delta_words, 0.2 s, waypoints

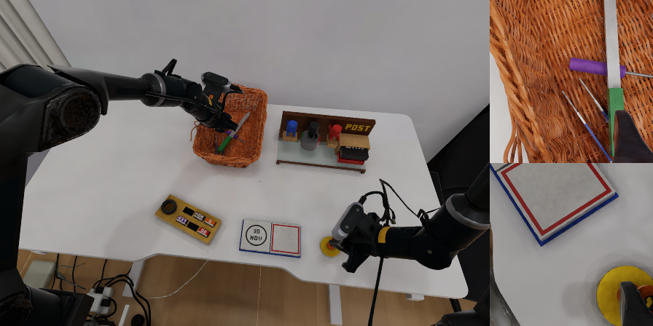R 221 620 196, -41 86 30, 59 0 81, 19. L -67 562 510, 25 87 43, 86 0 -51, 25. Camera 681, 0 83 56, 100 0 0

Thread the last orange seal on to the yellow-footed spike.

R down 20 tipright 1 close 7 L right 0 tipaway 0 open 1
